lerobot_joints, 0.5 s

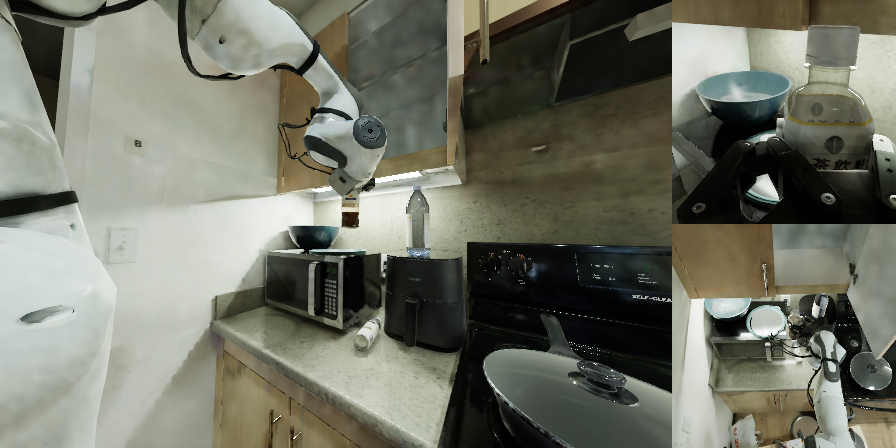R joints -12 -17 1 -125 103 140 70, 644 -13 517, 87 48 -13, 48 -88 0, 57. Camera -29 -287 359, 90 44 6, 44 -90 1
{"j1.pos": -11.8, "j2.pos": -16.5, "j3.pos": 1.3, "j4.pos": -125.5, "j5.pos": 102.8, "j6.pos": 139.7, "j7.pos": 69.7, "grip.pos": 65}

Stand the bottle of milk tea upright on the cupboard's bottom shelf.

{"j1.pos": -12.2, "j2.pos": -14.0, "j3.pos": 5.6, "j4.pos": -107.2, "j5.pos": 83.8, "j6.pos": 150.4, "j7.pos": 97.4, "grip.pos": 22}
